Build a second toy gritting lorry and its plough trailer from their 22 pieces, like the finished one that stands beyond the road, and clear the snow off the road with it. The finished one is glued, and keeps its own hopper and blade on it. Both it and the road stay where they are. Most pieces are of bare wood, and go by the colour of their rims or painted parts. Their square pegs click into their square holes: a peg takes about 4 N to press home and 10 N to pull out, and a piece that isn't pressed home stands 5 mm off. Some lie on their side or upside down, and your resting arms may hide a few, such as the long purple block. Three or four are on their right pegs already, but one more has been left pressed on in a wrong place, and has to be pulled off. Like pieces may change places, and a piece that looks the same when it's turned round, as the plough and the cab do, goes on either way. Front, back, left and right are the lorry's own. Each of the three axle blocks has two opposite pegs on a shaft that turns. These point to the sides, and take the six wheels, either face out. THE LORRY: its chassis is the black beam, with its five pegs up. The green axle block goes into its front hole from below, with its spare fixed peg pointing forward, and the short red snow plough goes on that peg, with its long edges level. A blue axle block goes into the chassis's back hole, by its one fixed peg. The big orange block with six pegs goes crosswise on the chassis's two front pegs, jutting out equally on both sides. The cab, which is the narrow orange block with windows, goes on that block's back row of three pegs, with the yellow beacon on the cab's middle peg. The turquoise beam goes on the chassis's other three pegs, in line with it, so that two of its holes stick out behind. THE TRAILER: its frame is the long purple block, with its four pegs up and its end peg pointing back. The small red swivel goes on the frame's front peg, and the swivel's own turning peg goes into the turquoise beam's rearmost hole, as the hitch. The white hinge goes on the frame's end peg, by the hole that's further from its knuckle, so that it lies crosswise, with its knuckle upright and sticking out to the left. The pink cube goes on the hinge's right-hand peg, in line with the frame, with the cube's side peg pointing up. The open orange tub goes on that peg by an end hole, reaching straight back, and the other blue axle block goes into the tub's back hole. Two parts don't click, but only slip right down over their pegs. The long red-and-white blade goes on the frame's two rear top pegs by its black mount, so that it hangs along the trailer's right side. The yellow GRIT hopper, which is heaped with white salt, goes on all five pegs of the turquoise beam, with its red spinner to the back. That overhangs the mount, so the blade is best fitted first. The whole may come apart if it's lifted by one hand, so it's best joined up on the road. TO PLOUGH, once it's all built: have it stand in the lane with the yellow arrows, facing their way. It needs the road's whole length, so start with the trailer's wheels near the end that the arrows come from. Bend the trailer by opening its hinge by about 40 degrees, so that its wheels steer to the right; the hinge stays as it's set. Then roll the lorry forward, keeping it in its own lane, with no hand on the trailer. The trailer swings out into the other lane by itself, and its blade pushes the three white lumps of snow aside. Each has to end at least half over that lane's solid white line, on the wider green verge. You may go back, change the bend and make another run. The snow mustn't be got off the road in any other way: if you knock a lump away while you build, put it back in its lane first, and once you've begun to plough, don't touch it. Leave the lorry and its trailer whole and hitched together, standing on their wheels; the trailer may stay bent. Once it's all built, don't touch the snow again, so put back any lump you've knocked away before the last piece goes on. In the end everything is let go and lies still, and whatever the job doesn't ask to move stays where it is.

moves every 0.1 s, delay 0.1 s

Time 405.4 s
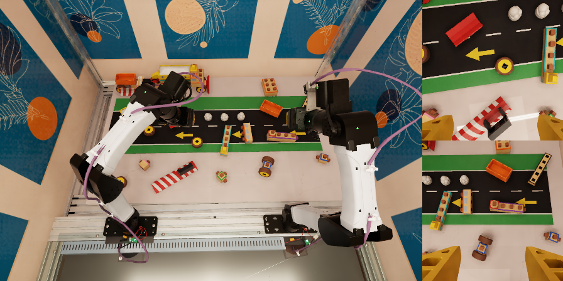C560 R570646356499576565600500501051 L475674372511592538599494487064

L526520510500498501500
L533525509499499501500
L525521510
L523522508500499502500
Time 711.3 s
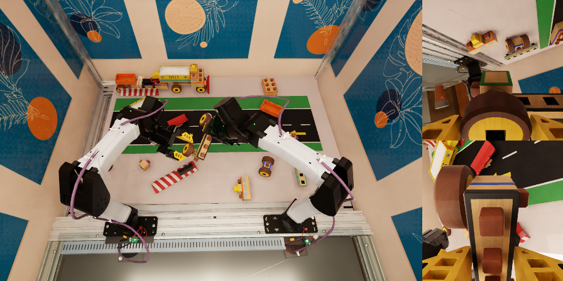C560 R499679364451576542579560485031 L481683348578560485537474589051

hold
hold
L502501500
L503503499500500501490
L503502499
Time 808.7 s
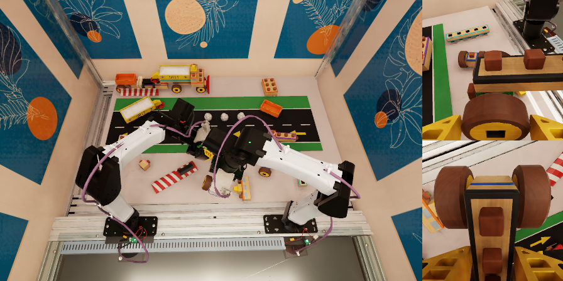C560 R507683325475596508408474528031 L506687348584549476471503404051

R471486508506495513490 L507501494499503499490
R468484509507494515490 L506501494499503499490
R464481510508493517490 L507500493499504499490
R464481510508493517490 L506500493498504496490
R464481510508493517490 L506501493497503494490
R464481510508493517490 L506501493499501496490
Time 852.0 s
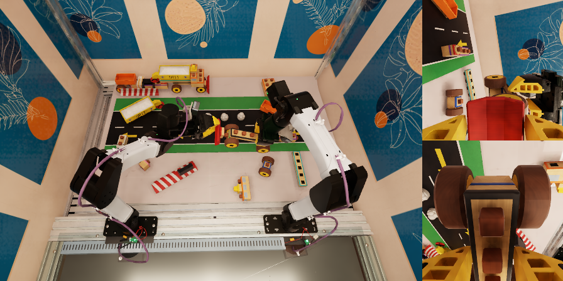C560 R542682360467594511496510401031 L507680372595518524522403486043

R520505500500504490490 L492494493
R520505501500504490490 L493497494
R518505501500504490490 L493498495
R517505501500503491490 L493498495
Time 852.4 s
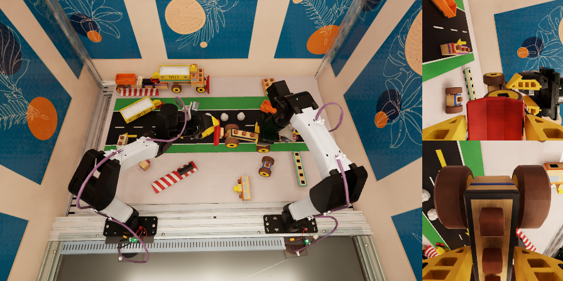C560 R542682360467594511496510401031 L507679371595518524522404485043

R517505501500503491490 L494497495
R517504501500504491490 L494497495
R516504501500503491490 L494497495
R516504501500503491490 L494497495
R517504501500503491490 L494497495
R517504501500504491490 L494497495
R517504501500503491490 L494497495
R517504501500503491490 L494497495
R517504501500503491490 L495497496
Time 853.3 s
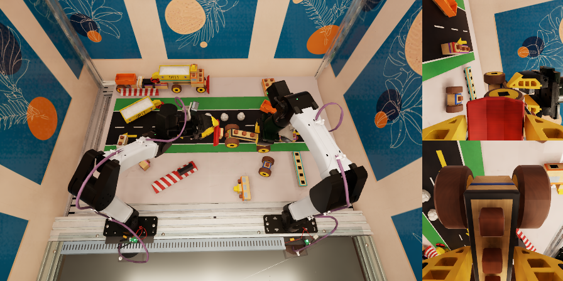C560 R542683360468594511496510401031 L506679371595518523522404485043

R516504501500503491490 L497498497
R516504501500503491490 L498500498
R515504500500503492490
R514504500500503492490
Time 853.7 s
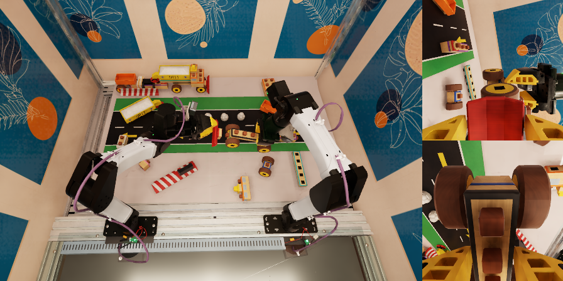C560 R543683360469594512495511401031 L505678370596519522522404485043

R514504500500503493490
R514504500500503493490
R513503499500503493490
R513503499499503493490
R513503500499503493490 L503495497499498505490
R513503500500503493490 L506491494498496509490
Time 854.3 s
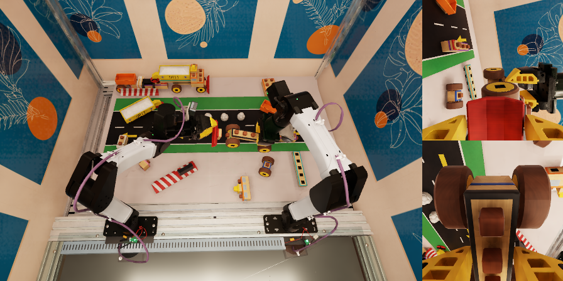C560 R543683360469594512495511401031 L505679369596520522523404486043

R513503500500503493490 L508490496499496508490
R513503500500503493490 L510489501502496505490
R513503500500503493490 L508494506502496503490
R513503500500503493490 L506497507501496503490
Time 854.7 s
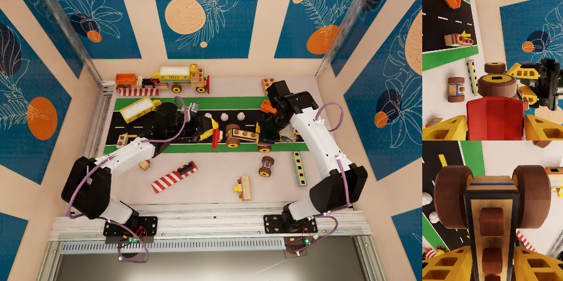C560 R544683360470595512495511401031 L505678367594526522529405488043

R511503499499502494490 L506494507502497501490
R509502499499502496490 L506492507503498501490
R506501499 L506491507503498500490
R504501500 L506491507503498500490
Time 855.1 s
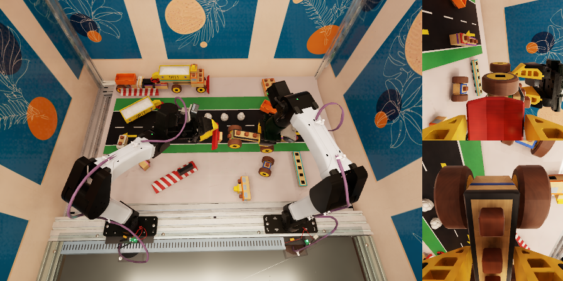C560 R546683360474596512495511401031 L505679367594527522530405489043

R503501500 L506490508503498500490
R503501500 L506490508503498500490
R503501500 L506490508503497500490
R502501500 L506491508503497500490
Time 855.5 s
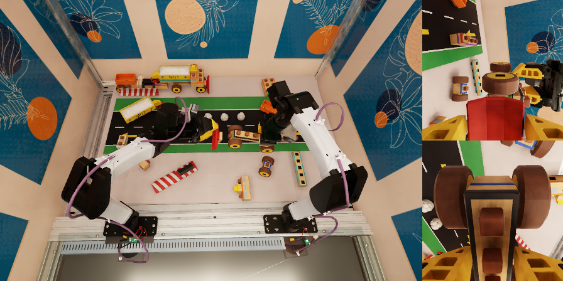C560 R546683360474596512494511401031 L505679367594527522530405489043

R502500499 L506491508503497500490
L506491507503498500490
L506491507503498500490
L506491507503498500490
L506491508503498500490
L506490508503497499490
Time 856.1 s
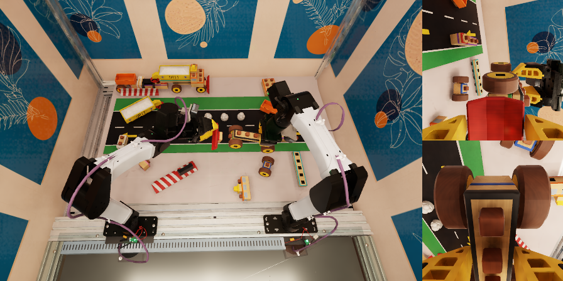C560 R546684360475596512494511401031 L505678367593527522530405489043

L506492507503498499490
L506496505
L505496505
L505496505
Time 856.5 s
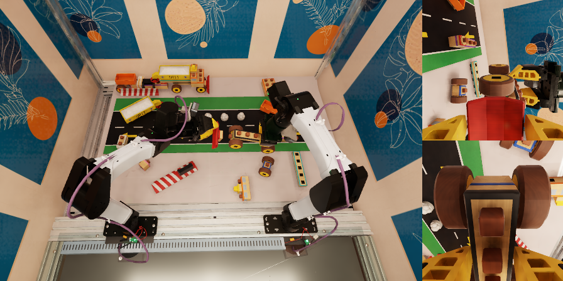C560 R546684360475596512494511401031 L506677367593527523530405488043

L505496505
L505496505
L505496505
L505496505
L505495505
L504496505
L503498504
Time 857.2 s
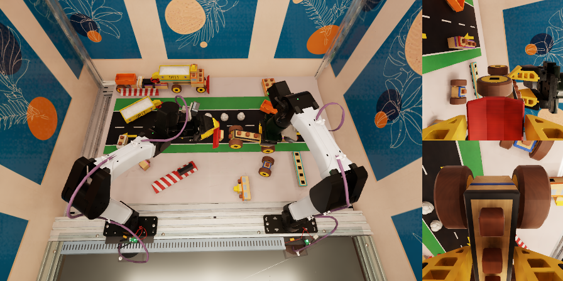C560 R546684360475596512494511401031 L506676368593527524530406487043

L502500504
L502500503
L502500503
L503503504500500497490
L504505505500501495490
L504508505500502493490
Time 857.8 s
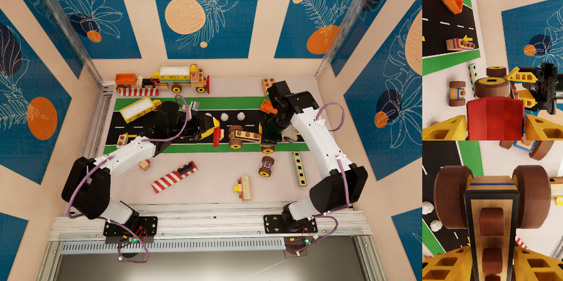C560 R546684360475596512494511401031 L507675368594525525529405485043

L505512503498502495490
L506514499497502497490
L505513496496503498490
L503512495496502499490
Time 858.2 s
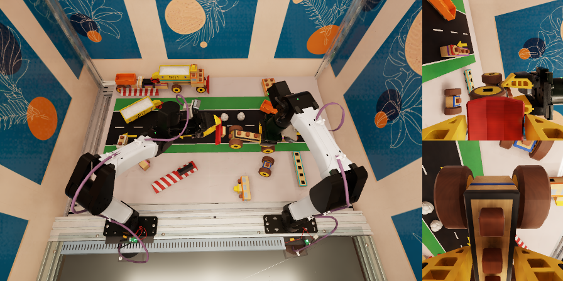C560 R546684360475596512494511401031 L508675370594520526525405483043

L502513495496502500490
L501514495495502500490
L501514496495502500490
L501514496495502500490
L501514496495502500490
L501514496495502500490
L501514496495502500490
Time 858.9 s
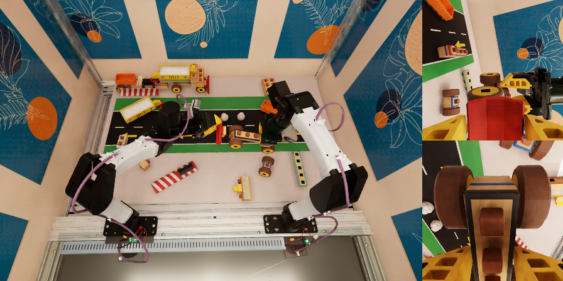C560 R546684360475596512494511401031 L509675370595520526525404484043

L501513495496502500490
L500509495497502500490
L500504496
L501500497
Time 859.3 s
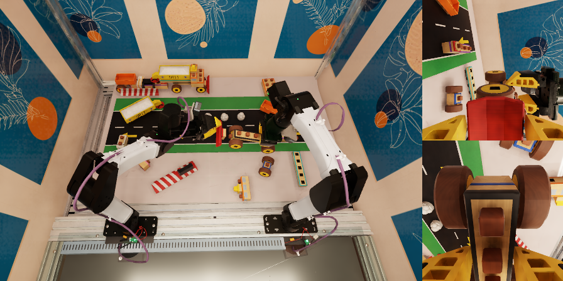C560 R546684360475596512494511401031 L509678370595521525525404487043

L501500498
L501501498
L501501498
L501501498
L500501498
L500501498
L500501498
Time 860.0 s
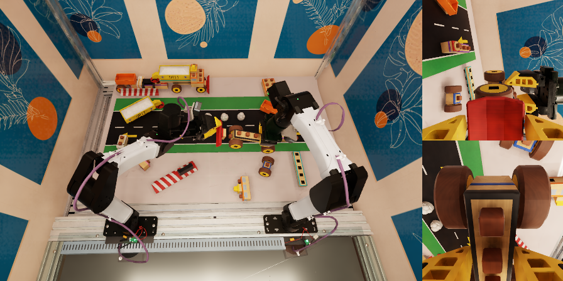C560 R546684360475596512494511401031 L509678370595521524525404487043

L500501498
hold
hold
hold
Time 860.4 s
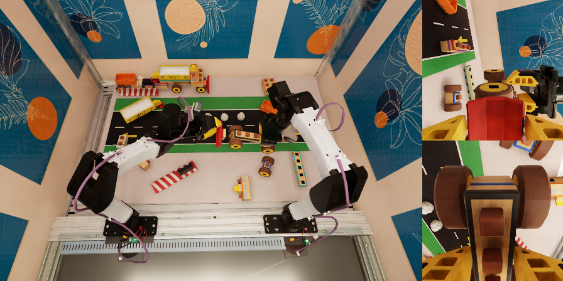C560 R546684360475596512494511401031 L509678369595521524525404487043

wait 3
L503501500
L505503499499501500490
L505503499
L506503500
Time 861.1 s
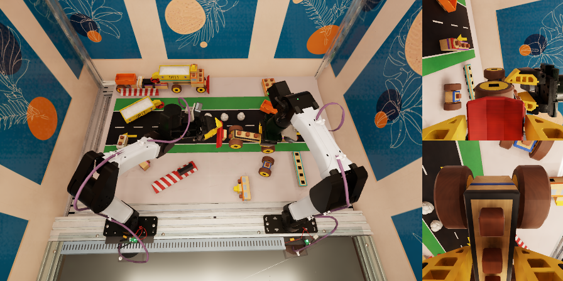C560 R546684360475596512494511401031 L510679369595521522524404487043

L508501501
L507500501
L504499502
L501496504
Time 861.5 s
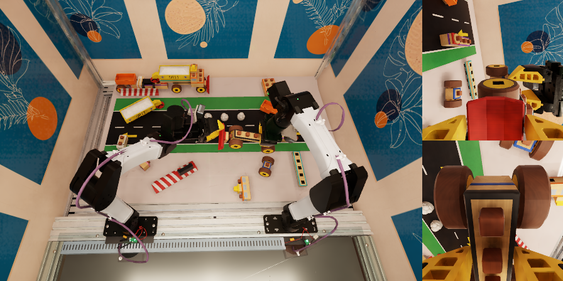C560 R546684360475596512494511401031 L511681367595522521525404488043

L501496505
L501496505
L501496505
L501496505
L501496505
L501496505
L500496505
L500496505
L500495504
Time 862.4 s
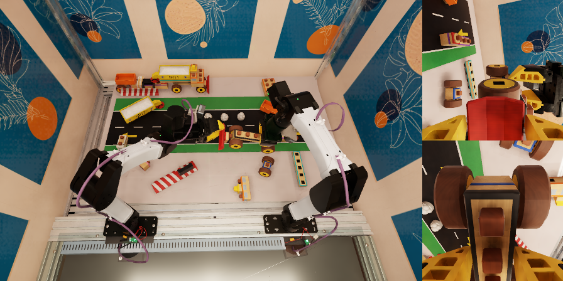C560 R546684360475596512494511401031 L511681368595522521524404488043

L500495504
L500495504
L500495504
L500495504
L501495504
L501495503
L501496503
L501497502
L500497502
L500497502
L500497502
L501497502
L501497502
L500497502
L500498501
L500498501
L501498502
L502497502501499500490
L502497502
L502498502
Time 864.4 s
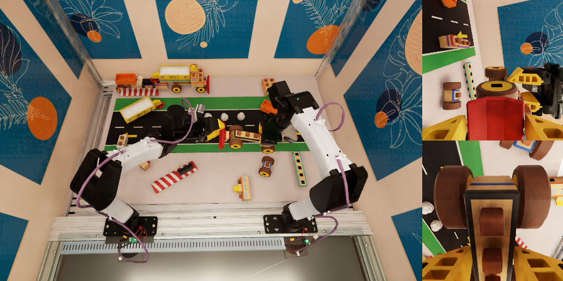C560 R546684360475596512494511401031 L512680368595521522524404488043

L501499502
hold
hold
hold
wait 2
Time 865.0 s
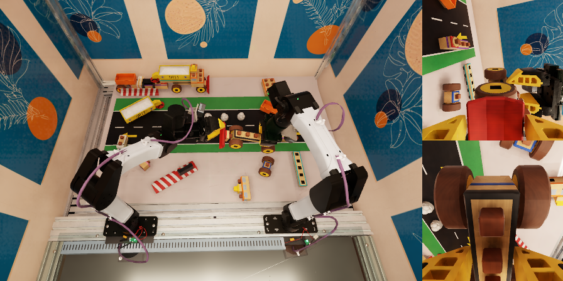C560 R546684360475596512494511401031 L512680369595521522524404487043

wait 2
L501499500
L502498500
L503499500
L503501500
L503503500
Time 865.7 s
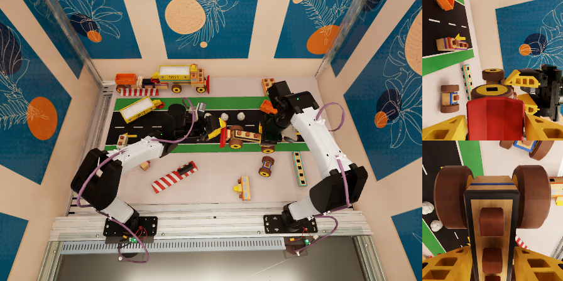C560 R547684360475596512494511401031 L513679369595521522524404487043

L503502500
L502501500
hold
L501501499
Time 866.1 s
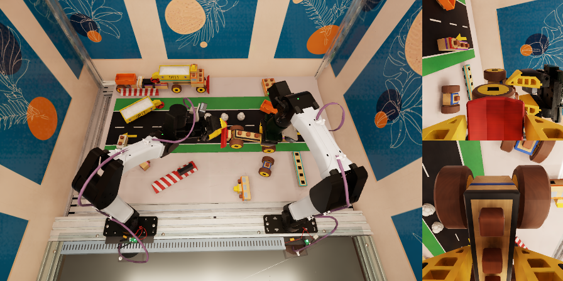C560 R547684360476596512494511401031 L513679369595521523524404487043

L501502499
L501502499
L501502499
L501502499
L501502499
L500502499
L500502499
L500502499
L500502499
L500502499
L500502499
L500502499
L500502499
L500501499
L500502499
L500501499
L500501499
L500502499
L500502499
L500502499
L500502499
L500501499
L500501499
L500501499
L499502499
L499502499
L499509500
L499516500498501501490
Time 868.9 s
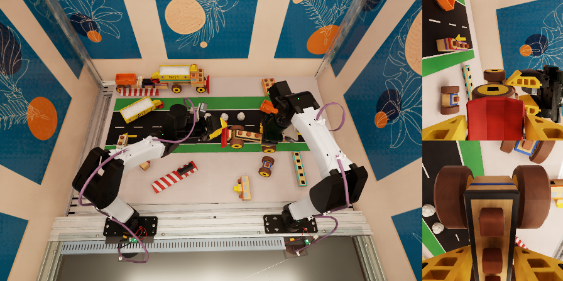C560 R547684360476596512493511401031 L514679369595521523524404487043

L499518500
R498500500 L497520499497500503490
R498500499 L498513493497501502490
R499501500 L497511488496502502490
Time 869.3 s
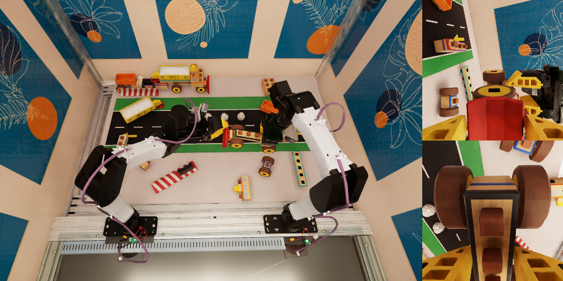C560 R547684360475596512492510401031 L515680370596519522523404485043

L498503488497503501490
L499495490499503500490
L499491496501501500490
L498487501502500500490
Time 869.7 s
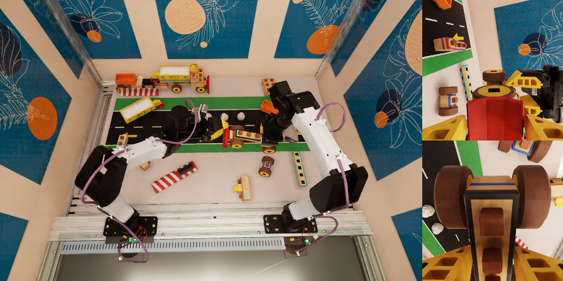C560 R547684360476596511492510401031 L515680369596519522522403486043

L497490505501499500490
L496493509501498501490
L495499509
L494505508500498502490
L495508503499499502490
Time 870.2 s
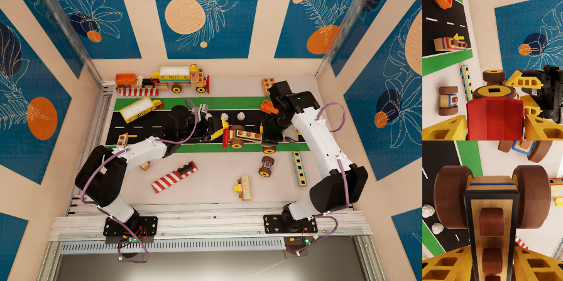C560 R547684360476596512493510401031 L515680369596519522523403487043

L496510499498500503490
L496508496499501502490
L496505494
L497501494499501501490
L498497495500501501490
L497496498
L497494500501500500490
L497496502
L496497505501499501490
L496499504
L495502504500499502490
L496501502
L496500500500500501490
L498500500
L500501500
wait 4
R498499500500500501490 L502501499
R495498500500499502490 L505502498499501502490
R490496501501498505490 L506503497
R485494502502498508490 L507504496499502502490
R481492504502497511490 L507504495499502502490
R476489504503496513490 L508505494499503502490
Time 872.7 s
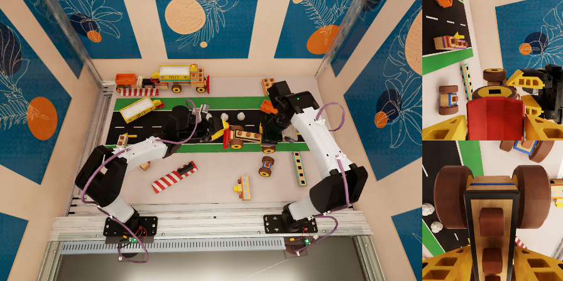C560 R547684360476596512494511401031 L516681369596520522523404487043

R472487505504496515490 L509506492498504502490
R468485505504495517490 L510507491498504502490
R469485505504495517490 L510508492498504500490
R469485505504495517490 L509509492498504498490
R469485505504495517490 L509508491498502500490
R468485505504495518490 L508507489499499502490
R467485504503494518490 L508505489499501505490
R467485504503494518490 L509504490499504508490
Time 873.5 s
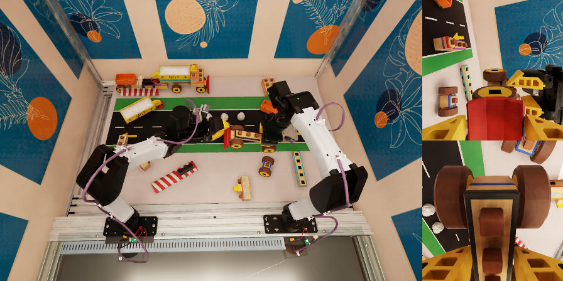C560 R547684360477596513494511401031 L516681369596519522523403487043

R467485504503494518490 L509505491498507505490
R466485503503494519490 L509506491497509502490
R475489502502496514490 L505504493498505500490
R482492501501497510490 L503502494499502499490
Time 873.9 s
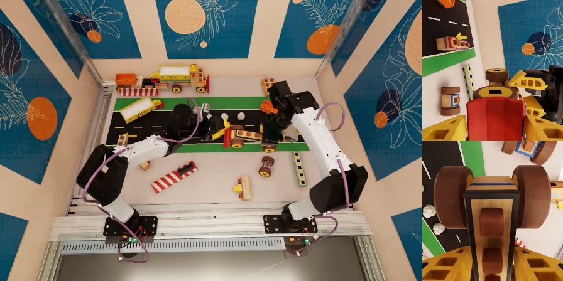C560 R548684360477596513493511401031 L516681370595522521525404487043

R486495500501497508490 L501502495499500499490
R490497499500498506490 L500501496
R494498499499499504490 L499500497500500499490
R497499498499499502490 L498499497
R500500497499500501490 L498499498500499499490
R502501497498500499490 L497498499
R505502496498501498490 L496498500
R508503496497501497490 L496497500501498499490
R509504496497501496490 L495497501
R508503497498501496490 L495497501
R508503497498501496490 L495497501
R508503497498501496490 L495497501
R508503497498501496490 L495497501
R508503497498501496490 L495497501
R508503497498501496490 L496497501
R508503497498501496490 L496497501
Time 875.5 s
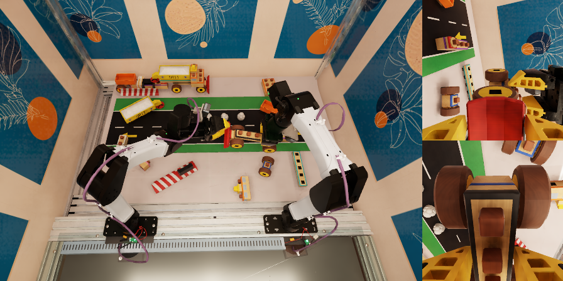C560 R548684360477596513493512401031 L516681370595521521524404487043

R508503497498501496490 L496497501
R508503497498501497490 L496497501
R507503497498501497490 L496497501
R506503497498501497490 L496497501
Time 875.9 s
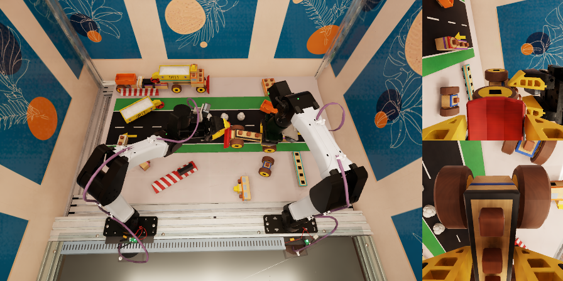C560 R548684360477596513493512401031 L516681370595521521524404487043

R506503497498501497490 L496497500
R507503497498502497490 L497497500
R507503497498502497490 L498497500
R507503497498502497490 L498497500
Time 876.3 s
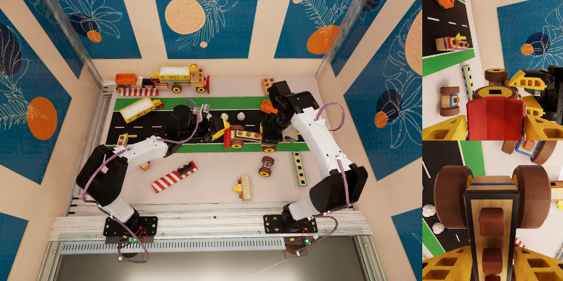C560 R547684360477596513494512401031 L516681369595521522524404487043

R507503497498502497490 L498497500
R507503497498502497490 L498497500
R507503497498502497490 L498497500
R507503497498502497490 L498497500
R506503497498502497490 L498497500
R505503497498502497490 L499497501
R506503497498502497490 L499497501
R506503497498502497490 L499497501
R506503497498502497490 L499497501
R506503497498502497490 L499497501
R500501498499501500490 L500499499500501500490
R495499499499500503490 L502500498
R495499499 L502500498500501500535
R496499499 L502500498500501500535
R496499499 L502500498500501500531
R493498504502500504490 L502502498
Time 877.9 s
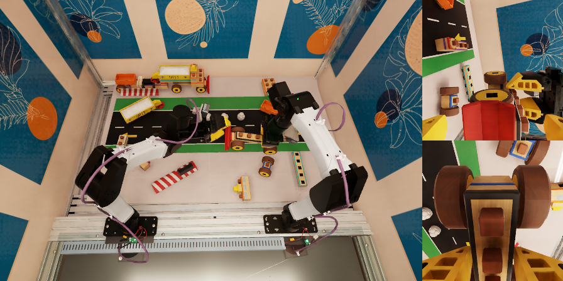C560 R548684358479597509494508400031 L516680369595520523524404486077

R491496508504500505490 L503504498
R490496509504500506490 L503504498
R490495509504500506490 L503504498
R490495509504500506490 L503504498
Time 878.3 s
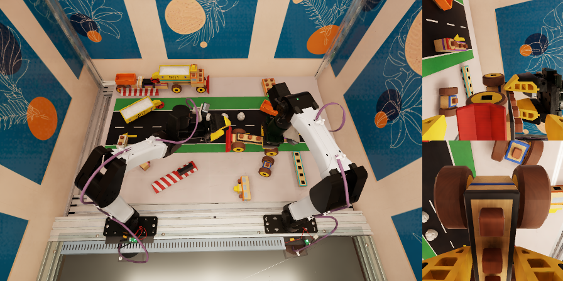C560 R549685357480598508494507400031 L516680369595520523524404486077

R490495509504500506490 L503504498
R490495510504500506490 L498503498
R489495510504500506490 L493503497
R490495510505500505490 L488502496
R491495510505500505490 L483500494
R491495510505500505490 L478498492
R491495510505500505490 L477497490499503500500
R491495510505500505490 L475499487499503500500
